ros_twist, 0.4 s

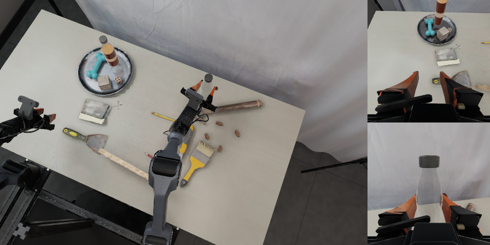R 610 -241 141, 99 -15 -7, -15 -99 0, 53. L 240 295 163, 61 -1 -80, -1 -100 1, 50. Camera 117 -346 1242, 27 12 -96, 40 -92 0

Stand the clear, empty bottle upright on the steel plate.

right_twist: {linear: {x: 0.002, y: 0.000, z: 0.008}, angular: {x: 0.00, y: -0.01, z: 0.00}}
right_gripper: {position: 0.047}
left_twist: {linear: {x: 0.000, y: 0.000, z: 0.000}, angular: {x: 0.00, y: 0.00, z: 0.00}}
left_gripper: {position: 0.050}
